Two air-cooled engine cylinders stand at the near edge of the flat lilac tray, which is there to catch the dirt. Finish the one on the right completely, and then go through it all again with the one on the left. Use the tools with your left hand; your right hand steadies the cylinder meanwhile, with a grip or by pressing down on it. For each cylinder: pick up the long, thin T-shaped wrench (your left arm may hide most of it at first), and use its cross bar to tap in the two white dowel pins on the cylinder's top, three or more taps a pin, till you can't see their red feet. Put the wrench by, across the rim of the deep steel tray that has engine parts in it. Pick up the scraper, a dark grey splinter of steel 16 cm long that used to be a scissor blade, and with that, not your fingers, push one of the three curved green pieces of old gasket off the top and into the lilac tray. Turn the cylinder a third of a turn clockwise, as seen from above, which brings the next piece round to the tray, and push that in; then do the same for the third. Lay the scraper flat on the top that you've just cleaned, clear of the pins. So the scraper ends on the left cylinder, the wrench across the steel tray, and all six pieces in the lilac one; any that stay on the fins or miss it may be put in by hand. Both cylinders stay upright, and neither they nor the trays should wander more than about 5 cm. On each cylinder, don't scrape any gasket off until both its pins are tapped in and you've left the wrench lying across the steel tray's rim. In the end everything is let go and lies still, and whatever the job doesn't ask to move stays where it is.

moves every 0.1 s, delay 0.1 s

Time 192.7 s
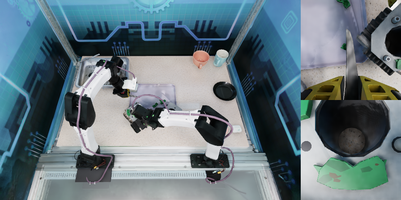C560 R486731347466587535574501567092 L460710378539592496490500401017

R498496502 L467485489503486499490
R501492498 L473485492504489499490
R504488494 L478490490503490500490
R508476489 L484496491501493500490
R514464484500498501500 L489496494502495500490
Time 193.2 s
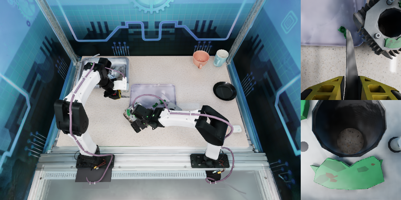C560 R486730348466587536574502567092 L450706375539592503504501400017

R517457482 L494496497502497500490
R519456483499497497500 L496497496
R516467484498496496500 L496497496
R514476491498488496500 L496497496
R516485497498480496500 L497496498
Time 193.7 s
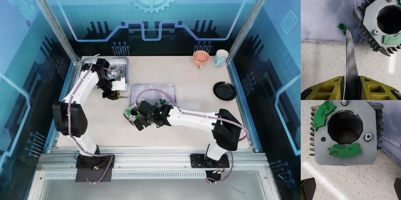C560 R491715345463585537573502568092 L448705374539592504506501400017

R516490501498473497500 L498497500
R516493504497470498500 L499499502
R513497501497467498500 L499501502
R510501498496464498500 L499501502
R507501497496463499500 L500501502
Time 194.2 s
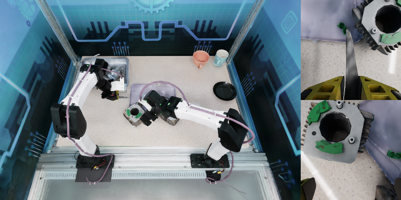C560 R496713352457586529555499583092 L447704373539592505508502400017

R505500499496463499500
R500499501496463500500
R497499503496463500500
R496501502495463500500
R496501501494463500500
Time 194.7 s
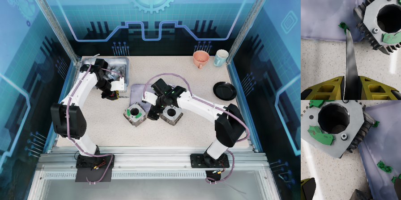C560 R499712361452587511519497598092 L447704374539592506508503400017

R495501500494463501500
R496501499493463501500
R496502498493464501500
R495502498492464500500
R495503497491465500500
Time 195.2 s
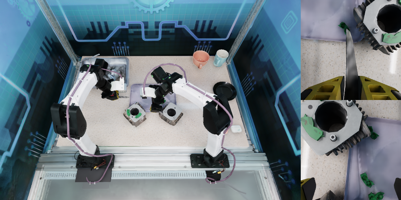C560 R496712371452588495481495598092 L447704374539592506508503400017

R495504496490465500500
R497505494489466500500
R497506493489466499500
R496510488488469499500
R496514483487471498500
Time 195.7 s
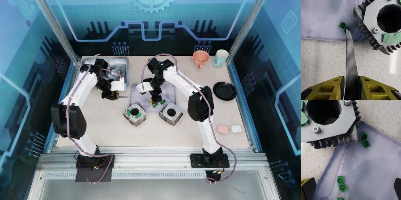C560 R490713381458589482446492584092 L447704374539592506508503400017

R498517473485480498500
R499517467485487498500
R500514464485492498500
R498511468486495499500
R494506471488496501500
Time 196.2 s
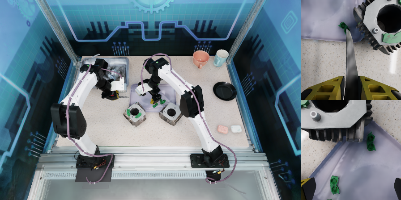C560 R490719380464590473435497576092 L447704374539592506508503400017

R492505472489497502500
R490505473490497502500
R488502475492497503500
R487498478493498504500
R488495479494498504500
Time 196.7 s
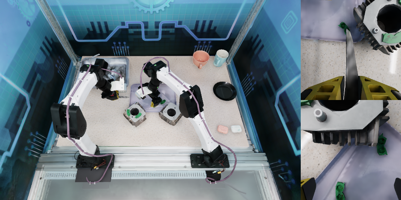C560 R490725377467589469434502575092 L447704374539592506508503400017

R490491481494498504500
R491488482494499504500
R492487482494499504500
R492487482493499504500
R492487481493499504500
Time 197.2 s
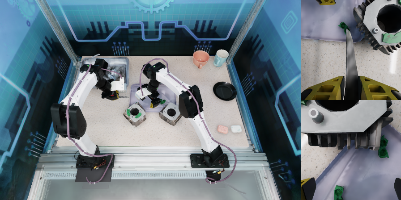C560 R490726377467589469433501574092 L447704374539592506508503400017

R494488482494499503500
R497489485495499502500
R501492489495500501500
R503497493496501499500
R504502496497501498500
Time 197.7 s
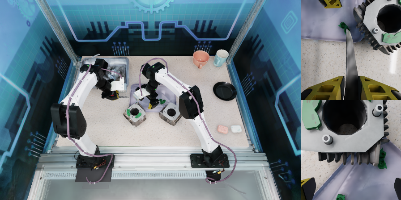C560 R487722372463586465432501573092 L447704374539592506508503400017

R503503499
R502503500
R502503501
R501503502
R501503502
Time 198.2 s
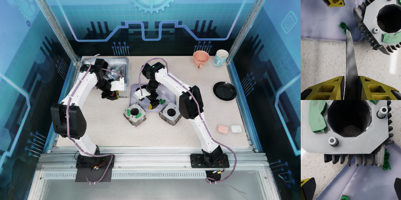C560 R487722371464586464433503574092 L447704374539592506508503400017

R501503502
R501503502
R501503502
R501503502
R501502502
R501502502
R501502501
R500502501
R500502501
R498504500
R496506499
R494510497
R491513496500499500500
R488516495
R486514496502498502500
R487514497502499502500
R488512499503499502500
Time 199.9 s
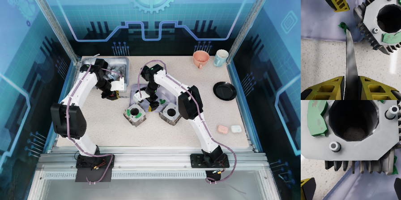C560 R487726369466586461432507573092 L447704374539592506508503400017

R487510500503499502500
R487509500503499503500
R488507500503499502500
R489509499503499502500
R489508500503499502500
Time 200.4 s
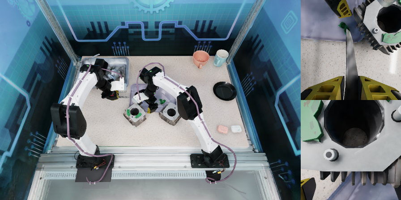C560 R485729368466586461433506574092 L447704374539592506508503400017

R490507500503499502500
R490504501503499502500
R491504502503499502500
R492503501503499502500
R492503502503499502500
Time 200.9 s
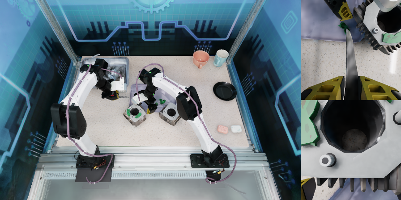C560 R484730368466586462432506574092 L447704374539592506508503400017

R493504501503499502500
R493502501502499502500
R496502501
R498499502
R499499502
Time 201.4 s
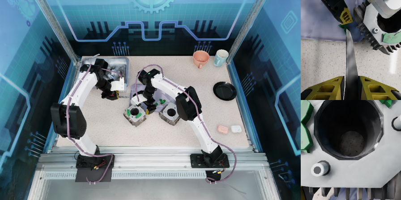C560 R483731368465586463432504573092 L447704374539592506508503400017

hold
hold
R500499501500500500460 L493500496500496500490
R500499501500500500460 L487500493500492500490
R497495502500502502472 L481500489500489500490
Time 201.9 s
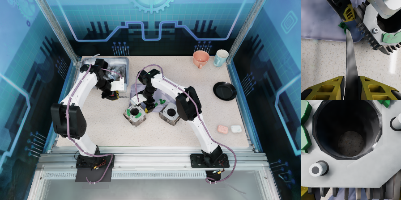C560 R483731368465586463432504573074 L447705373539592505509502400017

R493490503501503504474 L478496490503487500490
R491486503500506506474 L484493495504490500490
R489481503500509508474 L491494500504494500490
R488476502500515510490 L496496503503497500490
R486471502500520513490 L497498503503498500490
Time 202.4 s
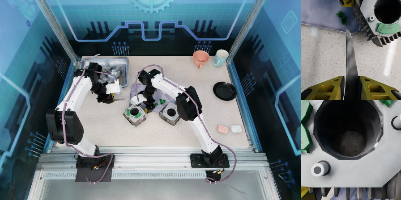C560 R483731367464586463434505575073 L441705369538592509519501402017

R486471504501525513490 L497498502503498500490
R486470505502528513490 L497498502
R487469505503529513490 L497497502
R487468505504529513490 L498497502
R486467505504529513490 L499498501
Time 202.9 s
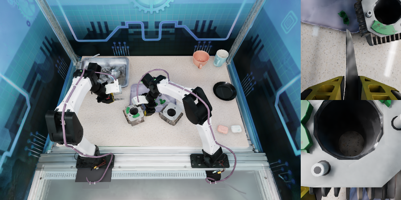C560 R485731365454585476459504591073 L441705369538592510521502402017

R486466505504529513490
R485465505504529513490
R485464505504529513490
R483463505505530514490
R483462505506530514490
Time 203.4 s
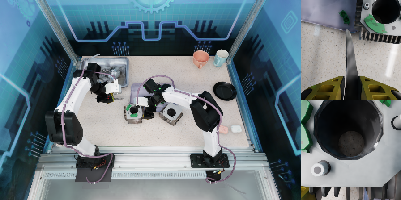C560 R487731362449586495497503600073 L441704369538592511521503402017

R481462506506530515490
R481461508507531515490
R481460510507532515490
R481460512508533515490
R482460513508534516490
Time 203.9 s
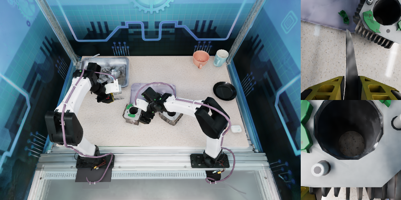C560 R486730357451586511529504596073 L441704369538592511521503402017

R484460514509535516490
R485461516509536515490
R485461516509536515490
R487462517509537514490
R489462518509538514490
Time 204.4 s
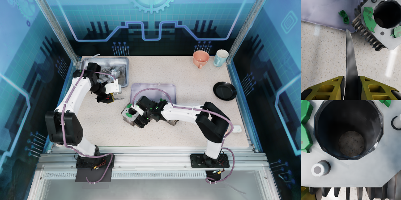C560 R484730352456586525556505583073 L441704369538592511521503402017

R490463519509538513490
R490465520510538512490
R489465520510538511490
R486466521510538510490
R486467523511536510490
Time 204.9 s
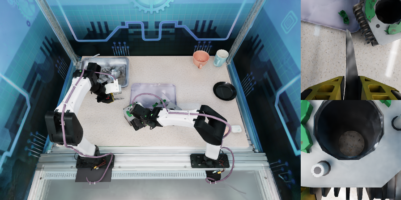C560 R483730348469587538583505555073 L441704369538592511521503402017

R488468523512534509490
R489469523512531508490
R491470524513528507490
R495475522511523504490
R498481519510518502490
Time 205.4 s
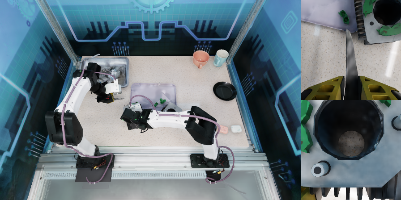C560 R480730346479587544594506533073 L441704369538592511521503402017

R502487516509514500490
R505492513508510498490
R508503503504507494490 L504500497500503500490
R510513493501504491490 L507500494500506500490
R512520486498503488490 L509500492500508500490
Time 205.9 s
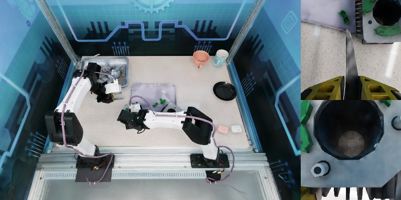C560 R478730346483587546597505525073 L441704369538592511521503402017

R508509492500503493490 L516500486500514500490
R503498498501503497490 L523501479500520500490
R504498499500503498490 L527502474499523500490
R504498498500503498490 L525502473498522500490
R504499498500502498490 L519501476497518500490
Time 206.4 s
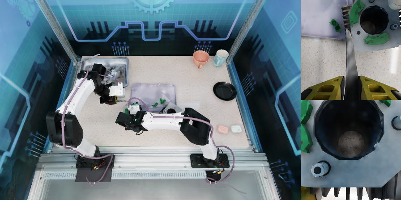C560 R478731345485586549597503523073 L448704366539592507503506400017

R504499498500502498490 L514505478497514500490
R504499498500502498490 L511507480497510500490
R504499498500502498490 L509508482497508500490
R504499498 L508507487498506499490
R504499498 L507507490499505499490
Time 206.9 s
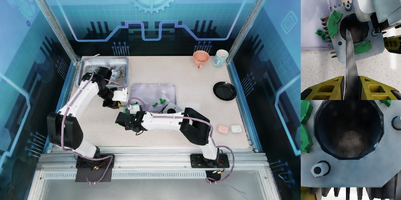C560 R478731345486586548597504522073 L451707361539592501494504400017

R504499499 L507507492499504499490
R504499499 L508504495500504499490
R503499500 L507504496501504498490
R503499501 L507504496501503498490
R503499501 L506504496500503499490
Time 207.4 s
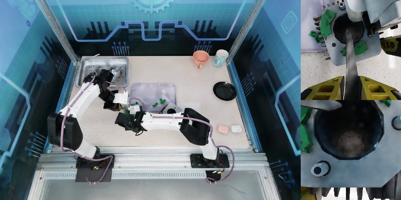C560 R478730344487587548598503521073 L452709359538592499492503400017

R503499501 L506501498500503499490
R503499502 L506500499
R503499501 L505500499
R503499501 L505500499
R503499501 L505500499
R502499502 L505500499
R502499502 L504500499
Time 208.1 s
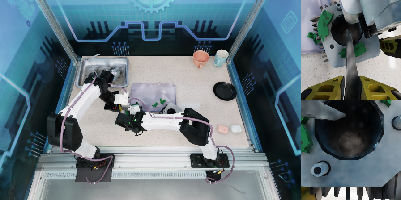C560 R478730344487587548598503521073 L453710358538592499490503401017

R502499502 L503500500
R502499502
R502500502
R502499502
R502499502
R502499502
R502500501
R502500501
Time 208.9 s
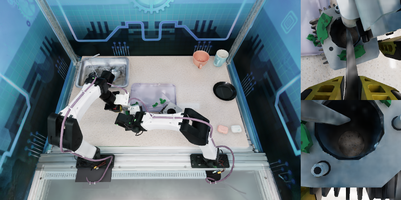C560 R478730344487587548598503522073 L453710358539592499489503401017

R502499501
R501500501
hold
hold
hold
hold
